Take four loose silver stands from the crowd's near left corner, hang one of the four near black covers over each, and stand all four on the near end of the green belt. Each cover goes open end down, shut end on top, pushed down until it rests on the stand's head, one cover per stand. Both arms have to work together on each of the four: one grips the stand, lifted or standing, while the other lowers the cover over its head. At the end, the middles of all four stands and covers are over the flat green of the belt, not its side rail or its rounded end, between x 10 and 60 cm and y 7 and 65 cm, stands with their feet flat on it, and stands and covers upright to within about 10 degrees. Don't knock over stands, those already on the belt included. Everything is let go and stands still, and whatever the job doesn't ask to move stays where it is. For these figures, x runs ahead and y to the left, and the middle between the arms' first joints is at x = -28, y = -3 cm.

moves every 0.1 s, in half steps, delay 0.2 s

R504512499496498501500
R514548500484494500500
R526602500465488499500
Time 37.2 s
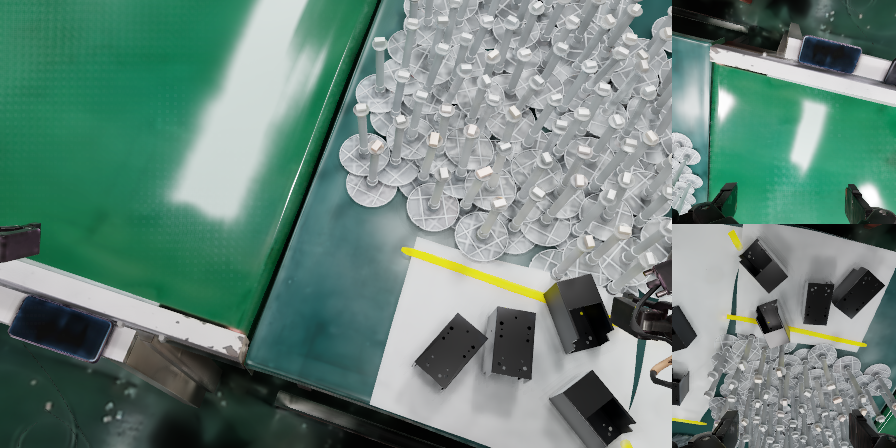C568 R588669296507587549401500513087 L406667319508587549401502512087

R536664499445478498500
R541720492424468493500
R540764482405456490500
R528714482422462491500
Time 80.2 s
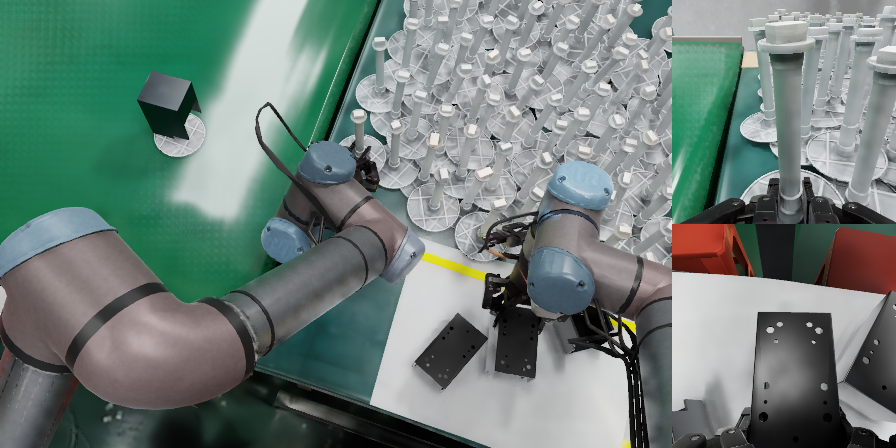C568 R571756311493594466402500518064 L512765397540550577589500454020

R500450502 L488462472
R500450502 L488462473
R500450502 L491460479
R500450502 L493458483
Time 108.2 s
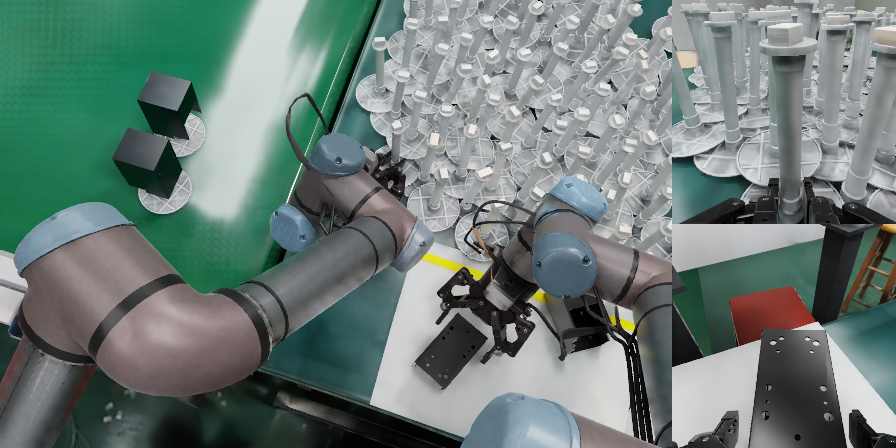C568 R548761304456577453427500568081 L529769393558550564574500433021

R500500500500500500460 L497494496493500507490
R500496500500500500460 L497492494491500507490
R500492500500500500460 L495488495491500507490
R500482500 L492488489491500507490
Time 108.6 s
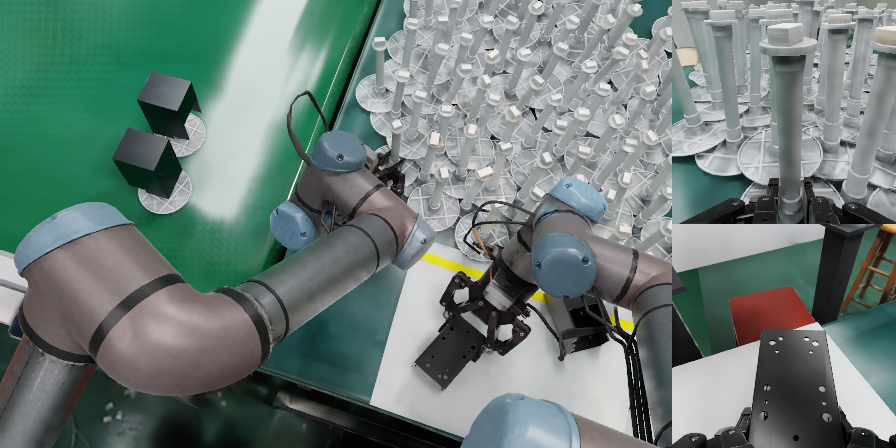C568 R548761304456576453427500568064 L529769393557552563574500433021

R500472498 L488490486493500505490
R501464496 L483490478494500503490
R501460494 L478490475
R501468496 L481490479
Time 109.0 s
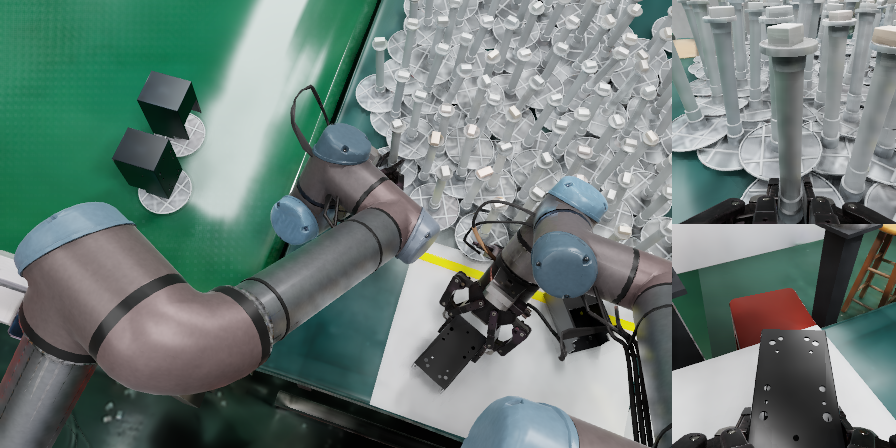C568 R548759303456576452427500568064 L528768392555557561574500433021

R501468494 L481490479
R501470492 L483492478
R501472492 L483492480
R501472492 L485488482
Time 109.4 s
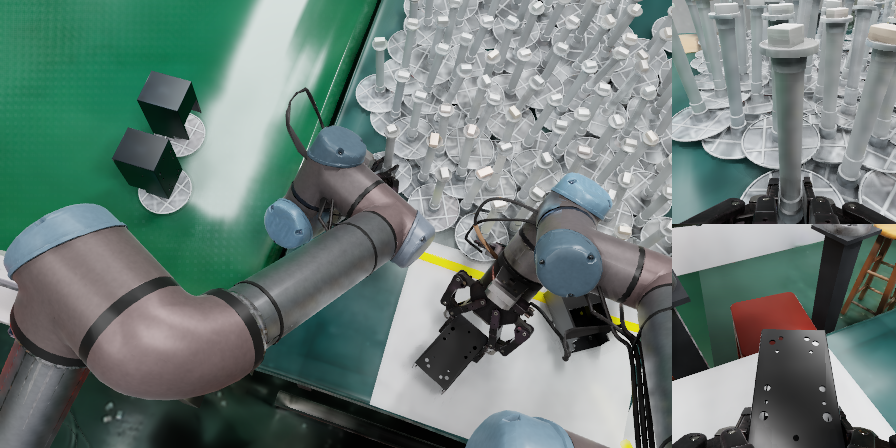C568 R547755303456576452427500568064 L525768389555558560574500433021

R503474491 L487486484504500497490
R503476491 L490484485
R503478491 L492484489
R501474490 L497476490505500495490
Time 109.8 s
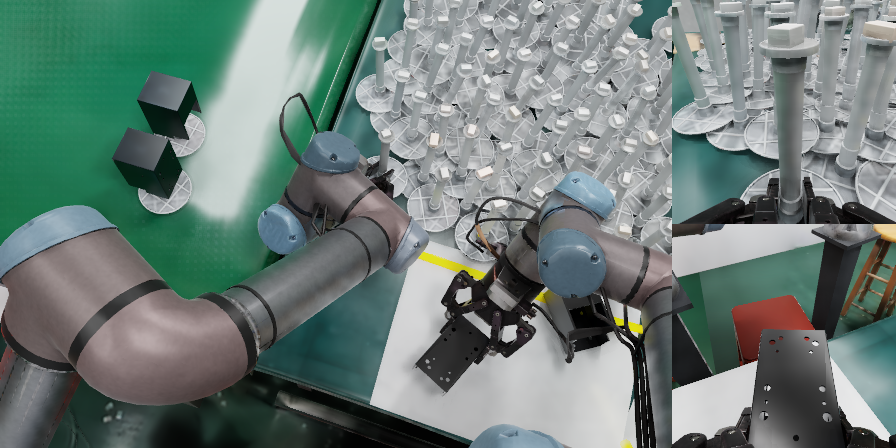C568 R547752301456576452427500568064 L523768387555558560574500433021

R500470488 L499466492507500493490
R500468488 L501460496511500490490
R500470488 L502454498511500490490
R501478490 L504460497511500490490
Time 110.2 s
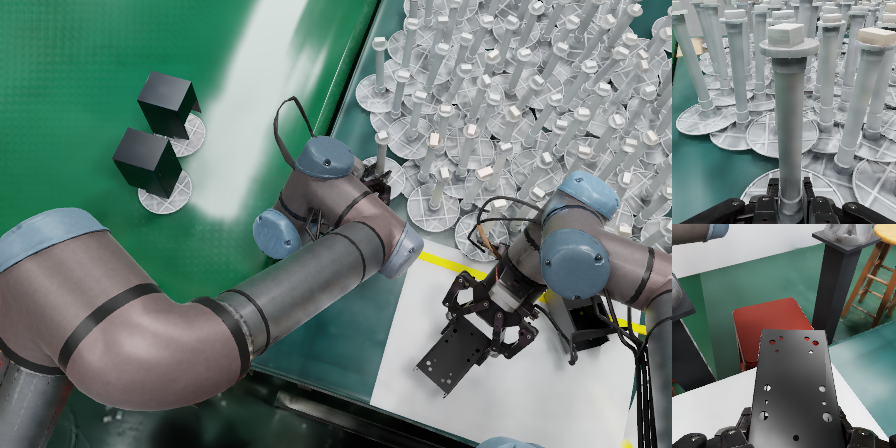C568 R547749300456576453427500568064 L522766386556556561574500433021

R501484494 L504466499507502493490
R501490496 L504474499505502495490
R502494498 L504480499
R502496500 L504484499
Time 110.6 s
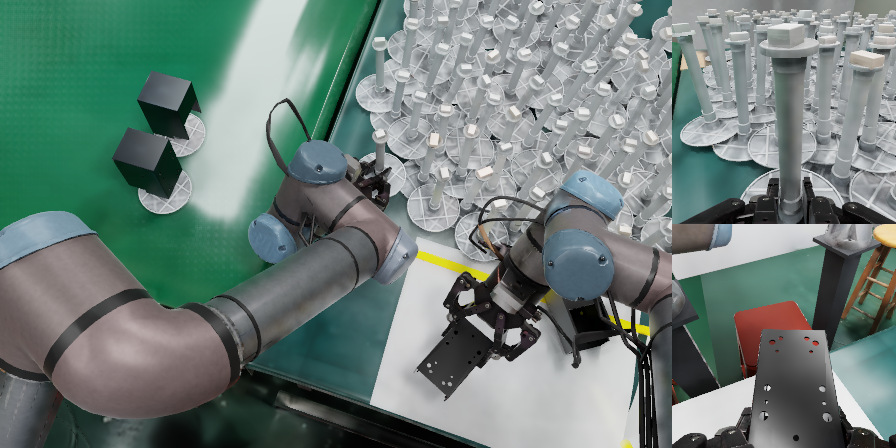C568 R547747299456576453427500568064 L522763386557552563574500433021

L502488500
L502488500
L502490500
L500494500
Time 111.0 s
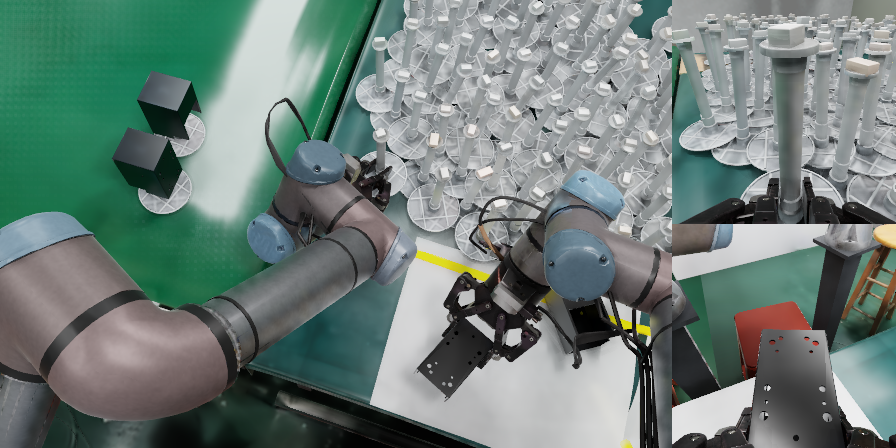C568 R547746299456576453427500568063 L522761386558551563574500432021

hold
hold
hold
hold
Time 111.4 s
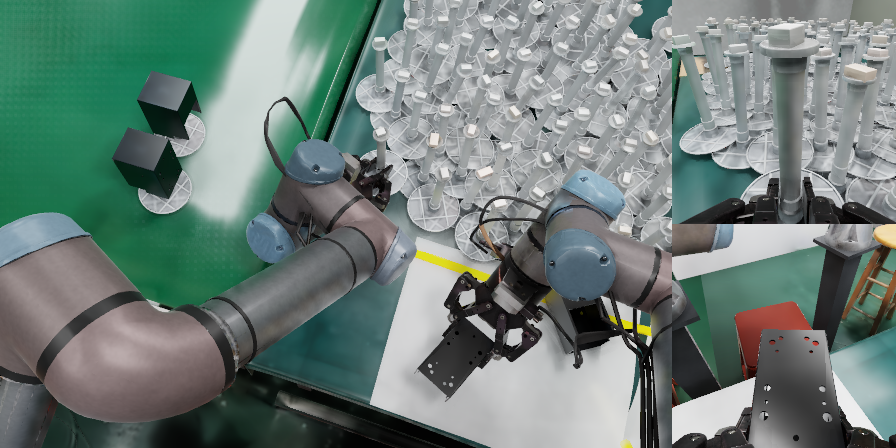C568 R547746299456576453427500568063 L522760386559550563573500432021

L432502530500484500490
L276500586500448500490
L280500583500450500490
L150496605500422500490
L218496576500438500490
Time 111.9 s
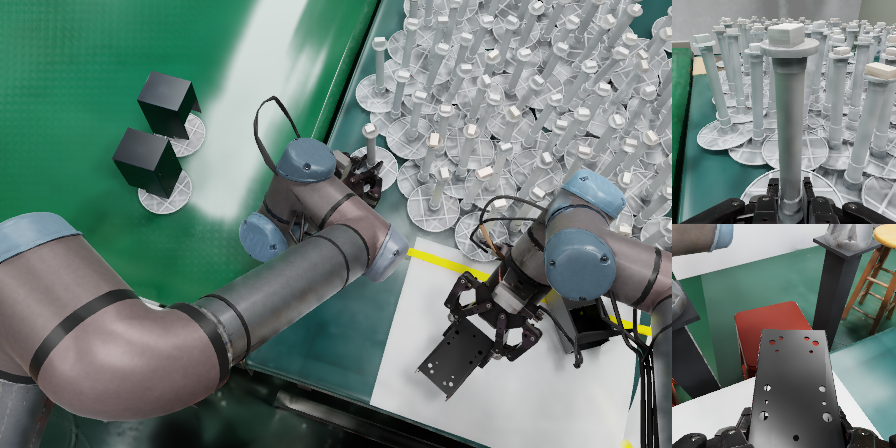C568 R547746299456577453427500568063 L513760389554550567578500437021

L285498552500454500490
L297496538500456500490
L360498523500470500490
L399498515500478500490
